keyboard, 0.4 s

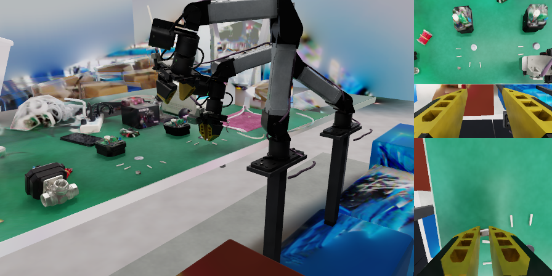R 5 371 1166, -18 97 -19, -75 -1 66, 13. L -94 198 1000, -26 93 26, 67 -2 74, 57. Camera 407, 0 30 95, 100 0 0

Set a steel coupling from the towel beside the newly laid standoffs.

R> a2 f9 s2 e1 l1 x5 L> x1
